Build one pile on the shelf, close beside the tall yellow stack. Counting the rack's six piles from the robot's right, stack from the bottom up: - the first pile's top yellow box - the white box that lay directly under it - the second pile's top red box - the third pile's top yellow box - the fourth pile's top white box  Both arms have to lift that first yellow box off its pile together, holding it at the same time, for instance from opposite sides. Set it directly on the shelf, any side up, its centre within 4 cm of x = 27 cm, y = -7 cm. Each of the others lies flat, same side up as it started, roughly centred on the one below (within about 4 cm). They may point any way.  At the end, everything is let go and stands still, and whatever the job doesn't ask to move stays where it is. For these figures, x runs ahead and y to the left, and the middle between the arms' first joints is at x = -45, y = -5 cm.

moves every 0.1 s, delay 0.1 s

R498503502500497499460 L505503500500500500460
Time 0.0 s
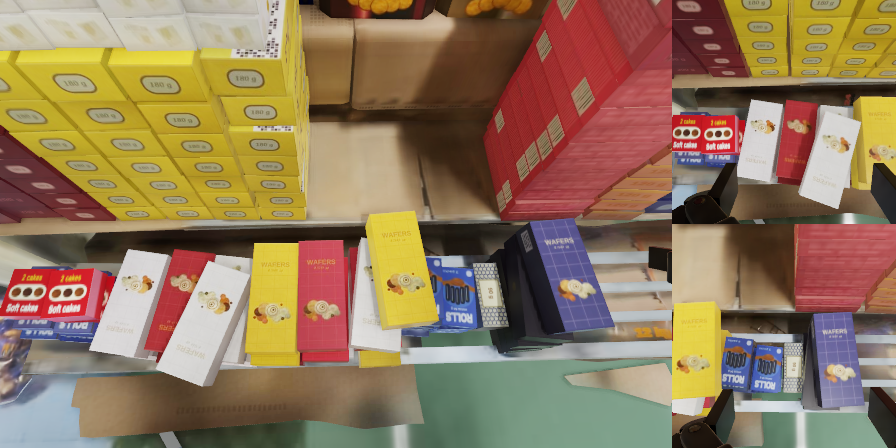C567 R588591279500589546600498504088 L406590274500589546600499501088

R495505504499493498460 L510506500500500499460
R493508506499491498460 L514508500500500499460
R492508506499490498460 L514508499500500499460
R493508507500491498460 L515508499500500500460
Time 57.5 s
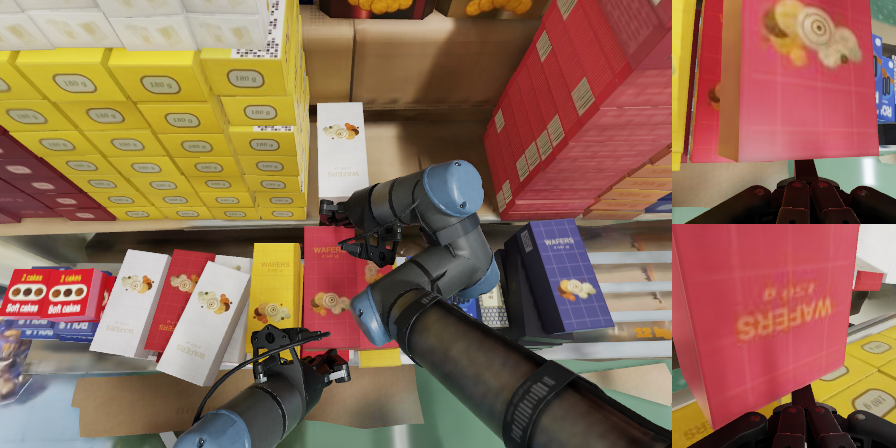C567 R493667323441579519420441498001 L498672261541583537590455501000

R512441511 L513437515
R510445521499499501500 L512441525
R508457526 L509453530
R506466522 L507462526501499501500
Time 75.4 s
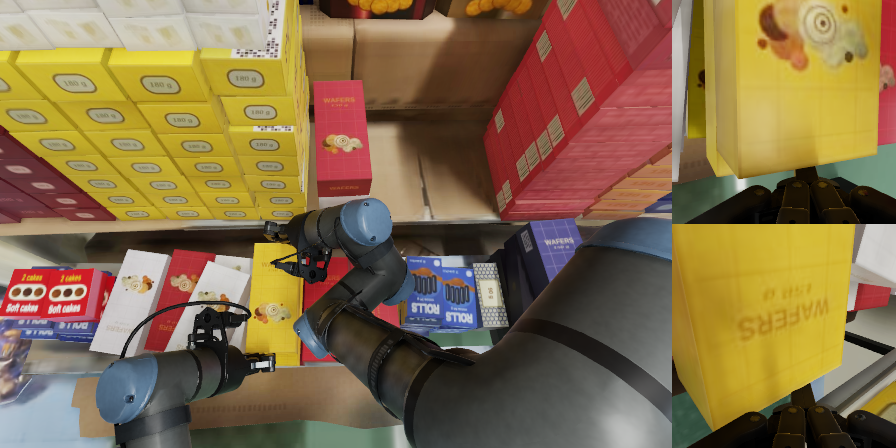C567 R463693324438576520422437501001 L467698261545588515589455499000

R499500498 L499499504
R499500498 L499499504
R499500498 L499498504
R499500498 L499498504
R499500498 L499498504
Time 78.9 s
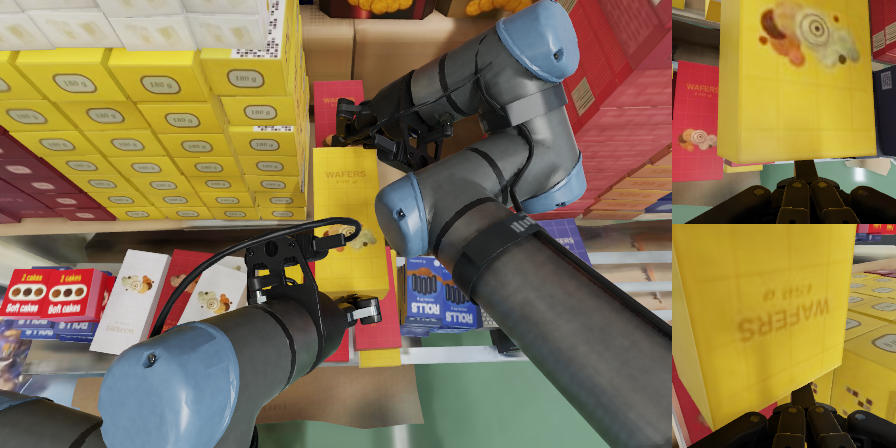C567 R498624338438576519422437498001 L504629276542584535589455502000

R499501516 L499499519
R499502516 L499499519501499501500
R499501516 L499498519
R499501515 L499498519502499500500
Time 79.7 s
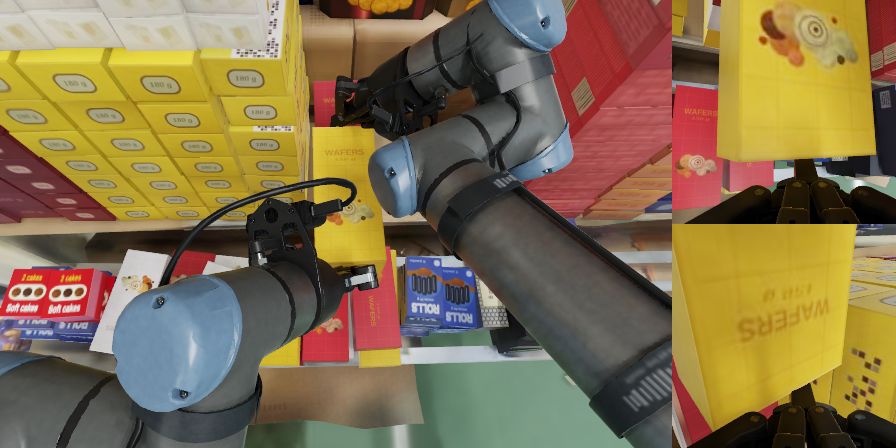C567 R498624348438576519422437498001 L504629286542583537589454502000

R500501516 L499498519
R499501516 L499499519502499500500
R499501516 L499499519
R499501516 L499499519
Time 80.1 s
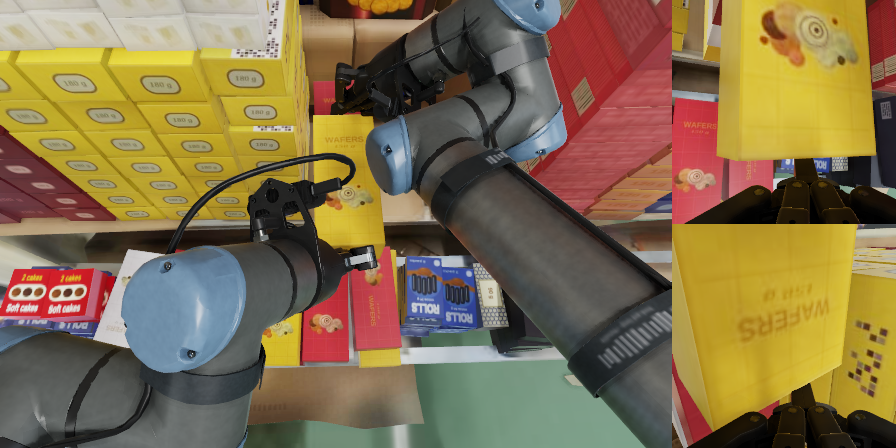C567 R498624354438576519422437498001 L504629292542582538589454502000

R500501510 L499499513
R499501510 L499498513501499500500
R499501511 L499499515
R499501516 L499499519502499500500
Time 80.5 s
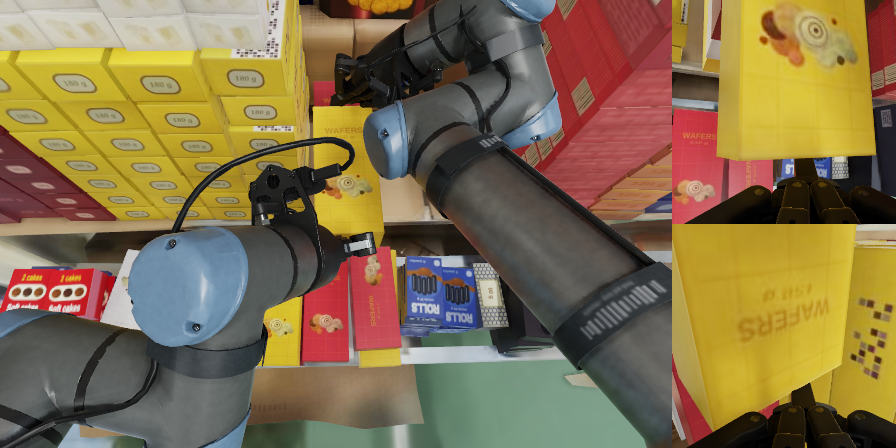C567 R498624359438576519422437498001 L504629297541582539589454502000

R499501516 L498499519
R499501516 L499498519
R499501516 L499498519501499500500
R499501515 L499499519
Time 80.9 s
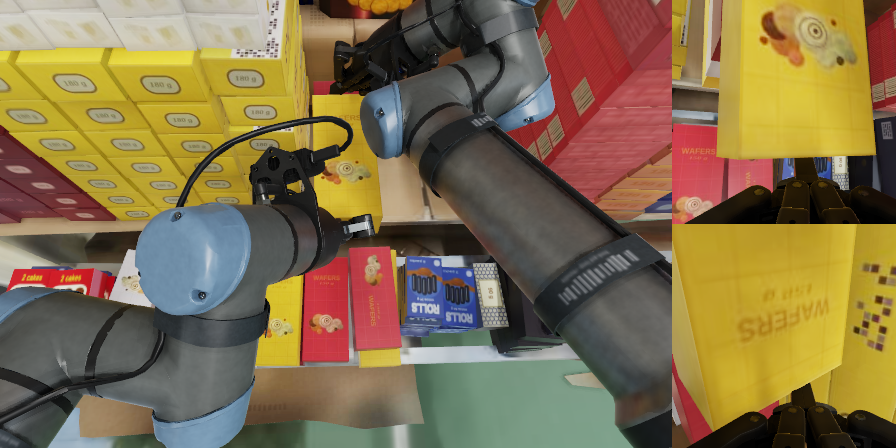C567 R497624365438576519422437498001 L504629303541582540589454502000

R499501510 L498499513
R499501510 L498499514502499501500
R499501511 L499499515
R499501516 L499499519
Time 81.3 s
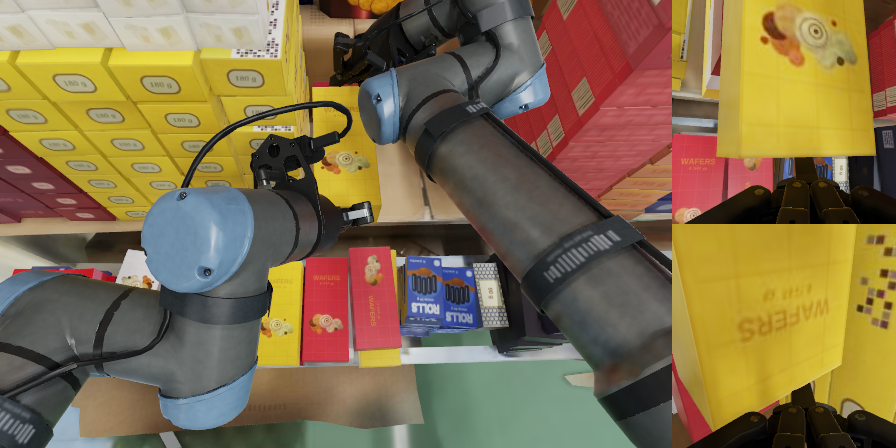C567 R497624369438576519422437498001 L504629307541581541589455502000

R499501516 L499498519
R499502516 L498498519502500500500
R499501516 L499499519
R499502514 L499499517
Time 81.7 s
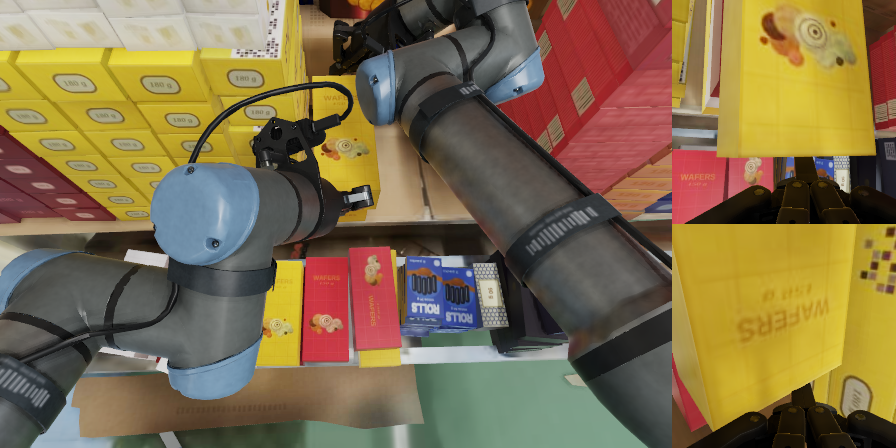C567 R497624375438576519422437498001 L503629313540581543589455502000

R499503513 L499501517501499500500
R500506513 L499504516
R499508514 L499506517
R499506511 L499504513
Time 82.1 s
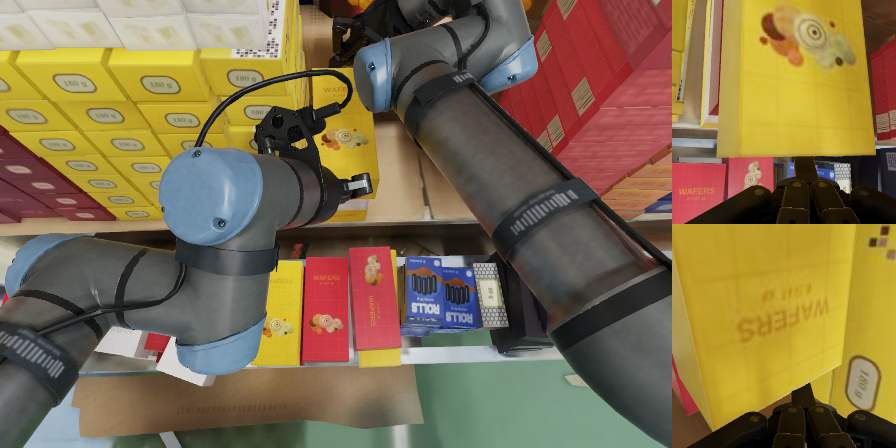C567 R497625380438576519422437498001 L504630319540581543589455502000

R499506505 L498504508
R500506501 L499504503
R500507500 L499505501
R500507500 L499506501
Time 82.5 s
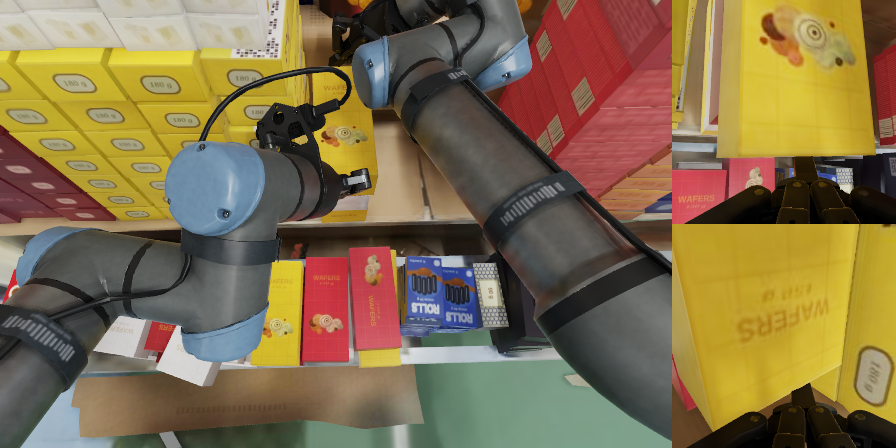C567 R497627383438576519422437498001 L503632321540581544589455502000

R500506500 L499505500
R500504501 L499505500
R500503502 L499503499
R500502502 L500502499
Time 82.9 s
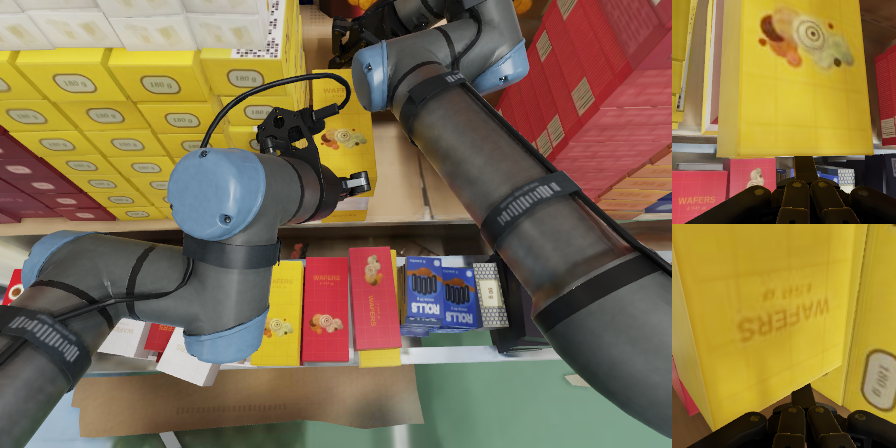C567 R497629383438576518422437498001 L503633321540580544589455502000

R503496502
R505490501
R506485501
R505485500
